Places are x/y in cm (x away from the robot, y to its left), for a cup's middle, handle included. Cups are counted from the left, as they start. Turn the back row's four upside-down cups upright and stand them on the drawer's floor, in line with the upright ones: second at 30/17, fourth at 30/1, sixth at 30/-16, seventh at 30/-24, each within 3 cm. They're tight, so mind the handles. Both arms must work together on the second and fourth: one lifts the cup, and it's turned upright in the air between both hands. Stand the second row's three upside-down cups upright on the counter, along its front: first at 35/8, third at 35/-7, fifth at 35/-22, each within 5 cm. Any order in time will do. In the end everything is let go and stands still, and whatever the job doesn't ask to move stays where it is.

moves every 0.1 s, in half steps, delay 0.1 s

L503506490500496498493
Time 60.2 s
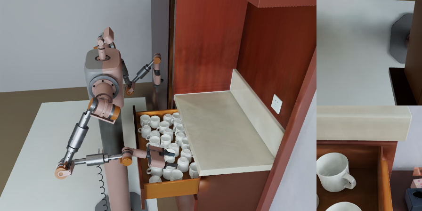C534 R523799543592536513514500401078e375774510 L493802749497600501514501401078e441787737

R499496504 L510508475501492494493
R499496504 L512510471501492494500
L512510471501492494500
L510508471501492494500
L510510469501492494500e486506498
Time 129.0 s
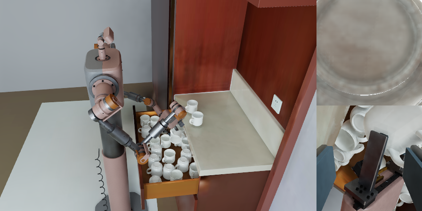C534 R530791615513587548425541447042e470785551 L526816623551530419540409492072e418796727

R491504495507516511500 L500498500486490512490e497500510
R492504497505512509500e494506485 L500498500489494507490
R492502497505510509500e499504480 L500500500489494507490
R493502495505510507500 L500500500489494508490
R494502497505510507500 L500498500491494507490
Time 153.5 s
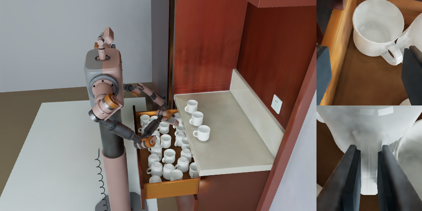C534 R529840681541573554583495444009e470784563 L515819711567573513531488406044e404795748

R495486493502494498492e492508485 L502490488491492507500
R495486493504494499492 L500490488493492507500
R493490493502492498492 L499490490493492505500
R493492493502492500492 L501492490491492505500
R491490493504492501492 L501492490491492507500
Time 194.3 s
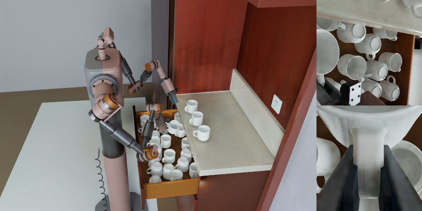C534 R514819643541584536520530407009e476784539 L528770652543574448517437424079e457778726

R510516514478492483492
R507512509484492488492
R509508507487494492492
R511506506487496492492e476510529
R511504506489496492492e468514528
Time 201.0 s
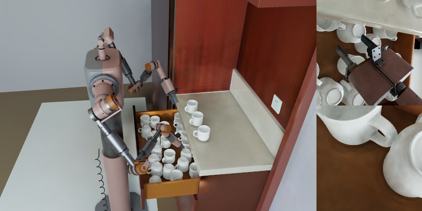C534 R536834615552578535554501416078e464787515 L528770652543574448517437424079e457778726

R507496454500494498500
R504496470e488496472
R503496476500498500500e489496478
R503498478502496500500
R503498478
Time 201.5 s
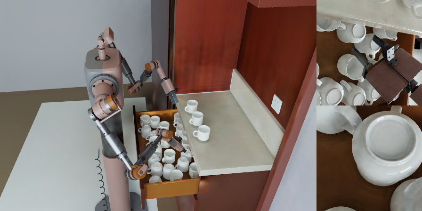C534 R537833606551577538558501419078e462785505 L528770652543574448517437424079e457778726

R503498480500498498500
R502498484
R500498486500498500500
R500498488
R502498488500498500500
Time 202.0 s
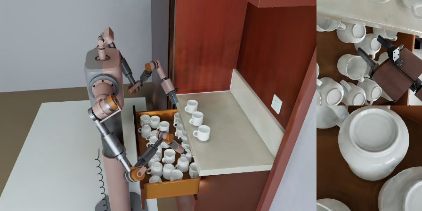C534 R538833601551577539560501420078e461783500 L528770652543574448517437424079e457778726

R503498490
R501500494
hold
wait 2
R509516507
R518532515
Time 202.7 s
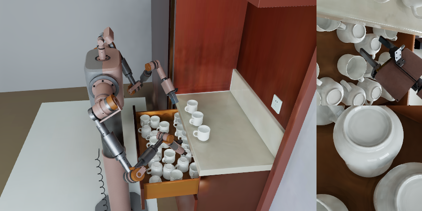C534 R538834600551577540561501421078e461782498 L528770652543574448517437424079e457778726

R521542519
R521540521
R516532516
R512526514
R512522512
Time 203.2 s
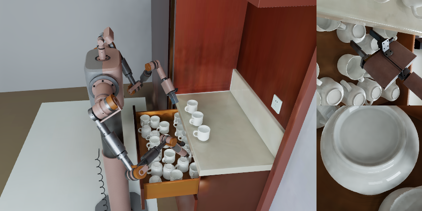C534 R543843604550577540561501420078e463784503 L528770652543574448517437424079e457778726

R509516509
R507512507
R507510507
R507510505
R505508505
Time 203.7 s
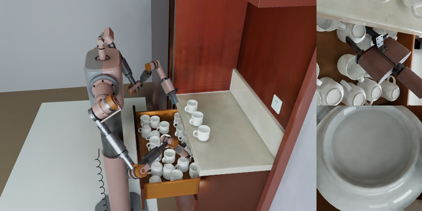C534 R545846606550577540561501420078e464785506 L528770652543574448517437424079e457778726

R505508505
R505508505
R505508505
R503506505
R502502502
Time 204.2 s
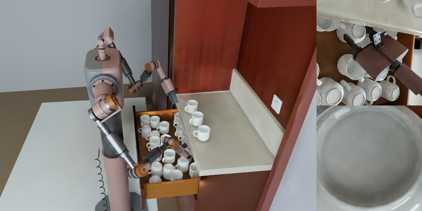C534 R546849607550577539561501420078e465785508 L528770652543574448517437424079e457778726

R500502502
R500500500500498500467
R500500500500498500467
R500500500500500500471e493504503
R500500500500500500471
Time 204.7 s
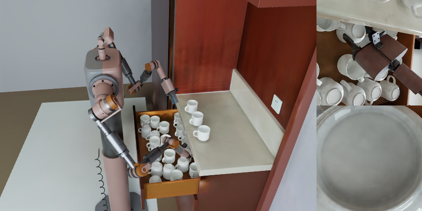C534 R547849608550577540561501421076e465785508 L528770652543574448517437424079e457778726

R500498502500500500471
hold
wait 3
R496492497504502503490 L499506496500506498500
R493484495505502505490 L497510492503510494500
R488480496507502509490 L497512492503512494500e517486551
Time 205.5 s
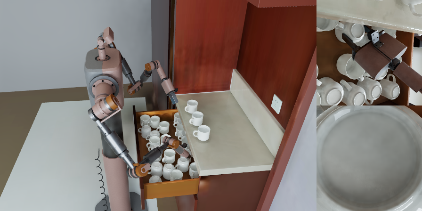C534 R546848607549577540561502421076e465785508 L527770651542574447513437423079e458778728

R488480496508502511490 L497512492505514495500e522480560
R488478498508502511490 L499514496507514495500
R486476498507502511490 L497514493505512495500
R486474502507502509490 L497510492503512494500
R490472503505502509490 L497510492503512496500e510488530
